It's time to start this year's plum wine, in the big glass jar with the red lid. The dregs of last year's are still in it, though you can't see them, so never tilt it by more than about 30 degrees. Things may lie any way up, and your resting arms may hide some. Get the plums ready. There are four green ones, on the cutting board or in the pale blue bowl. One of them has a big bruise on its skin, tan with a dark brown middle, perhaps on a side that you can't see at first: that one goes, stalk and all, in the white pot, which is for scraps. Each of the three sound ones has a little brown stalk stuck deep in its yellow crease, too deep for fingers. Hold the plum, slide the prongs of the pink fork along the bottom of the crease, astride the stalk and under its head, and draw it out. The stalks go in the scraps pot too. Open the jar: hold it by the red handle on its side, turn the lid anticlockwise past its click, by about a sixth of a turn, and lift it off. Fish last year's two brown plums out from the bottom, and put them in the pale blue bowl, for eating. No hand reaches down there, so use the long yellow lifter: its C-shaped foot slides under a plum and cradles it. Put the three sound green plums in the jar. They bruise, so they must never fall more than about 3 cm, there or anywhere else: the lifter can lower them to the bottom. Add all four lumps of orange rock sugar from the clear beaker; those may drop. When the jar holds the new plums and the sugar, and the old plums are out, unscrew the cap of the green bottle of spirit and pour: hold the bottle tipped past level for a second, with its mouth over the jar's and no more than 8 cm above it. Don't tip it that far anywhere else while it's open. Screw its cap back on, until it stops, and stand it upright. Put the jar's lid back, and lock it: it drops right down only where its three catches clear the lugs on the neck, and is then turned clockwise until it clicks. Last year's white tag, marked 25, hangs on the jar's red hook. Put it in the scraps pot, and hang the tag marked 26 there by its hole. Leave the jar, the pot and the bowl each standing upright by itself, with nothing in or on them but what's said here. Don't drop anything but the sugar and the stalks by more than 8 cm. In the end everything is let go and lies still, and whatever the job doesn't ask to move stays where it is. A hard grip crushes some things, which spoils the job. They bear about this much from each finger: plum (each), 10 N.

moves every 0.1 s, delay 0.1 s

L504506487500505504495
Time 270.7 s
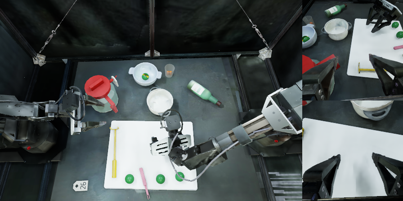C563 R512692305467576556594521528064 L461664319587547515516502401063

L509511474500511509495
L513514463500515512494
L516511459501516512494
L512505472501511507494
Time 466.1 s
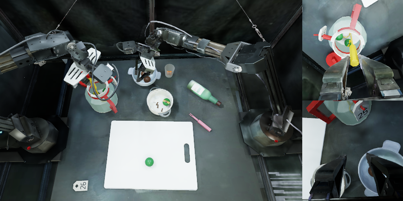C563 R485680368451580465481530594039 L445658347499600501453501412016

L500491496
L501489498
L502487499
L503485500
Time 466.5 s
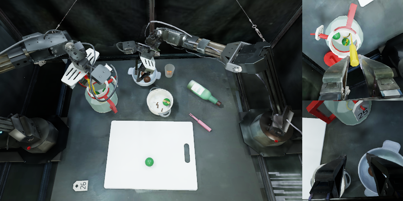C563 R485680368451580465481530594039 L444657346498600501453499412016

L504485500
L504488500
L504491500
L504493500
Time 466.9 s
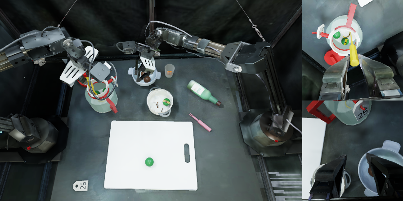C563 R485680368451580465481530594039 L444654346498600501453499412016

L503494500
L504494500
L504494500
L503495500
L501498500
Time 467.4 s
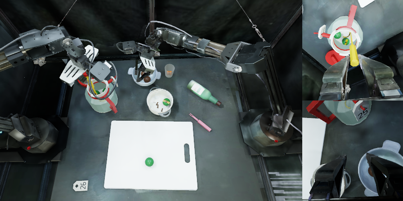C563 R485680368451580465481530594039 L445653346499600501452500412016

hold
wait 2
L500489500
L500478501
L499464503
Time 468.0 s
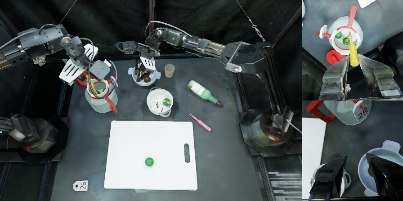C563 R485680368451580465481530594039 L445650346499600502452501412016

L500454505
L499448504
L498448504
L500454501
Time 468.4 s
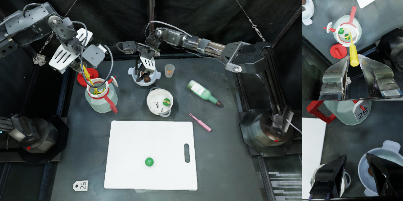C563 R485680368451580465481530594039 L445633347500600503452502412016

L502460498
L507473489
L512483480
L518493470
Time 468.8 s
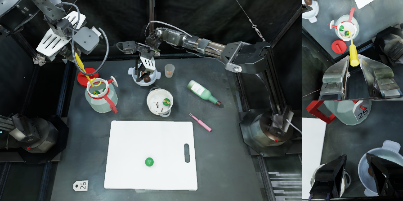C563 R485680368451580465481530594039 L446619344500600503453502412016

L521498466
L522501464
L515502476
L515505476
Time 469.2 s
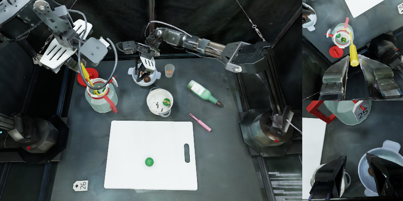C563 R485680368451580465481530594039 L453617333500600502453502412016

L517506473499499501490
L521508466
L517506474
L517508474
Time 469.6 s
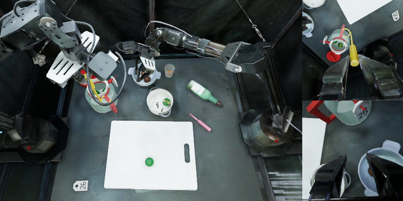C563 R485680368451580465481530594039 L458618323500600502453501412016

L519510472
L522511466
L517509474
L516510474
